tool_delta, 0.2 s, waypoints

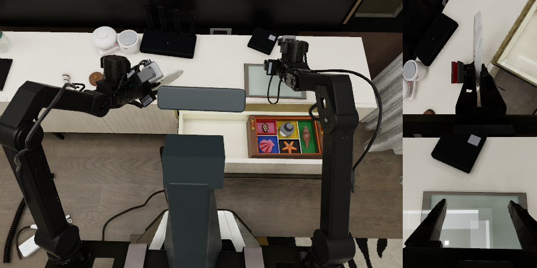R 278 847 591, 3 67 75, 100 0 -4, 90. L -131 757 456, 53 62 59, 50 33 -80, 7. Camera 1069, 1 93 36, 100 -1 0

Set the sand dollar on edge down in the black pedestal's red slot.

R500500500500500500501 L479470479496506489494
